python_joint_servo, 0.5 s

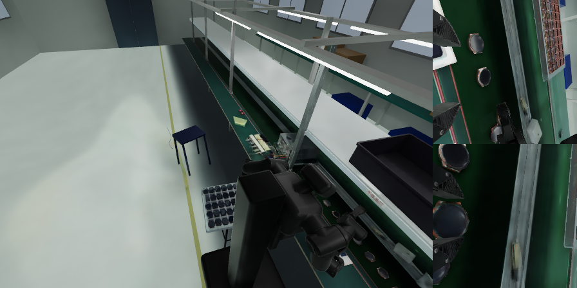R joints -18 -1 22 -99 -34 66 -34, 546 -34 63, 66 12 -74, 18 -98 0, 56. L joints 18 44 -15 -146 55 44 41, 376 143 150, 79 -21 -58, -26 -97 -1, 79. Camera -527 -484 1350, 20 75 -63, 97 -25 0
right.servo_j([-0.320, -0.014, 0.379, -1.734, -0.592, 1.159, -0.594])
right.gripper.move(0.056)
left.servo_j([0.318, 0.766, -0.268, -2.548, 0.955, 0.774, 0.714])
left.gripper.move(0.079)

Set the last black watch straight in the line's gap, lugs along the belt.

right.servo_j([-0.387, -0.035, 0.602, -1.460, -0.847, 0.761, -0.892])
right.gripper.move(0.015)
left.servo_j([0.318, 0.764, -0.268, -2.548, 0.958, 0.776, 0.714])
left.gripper.move(0.080)
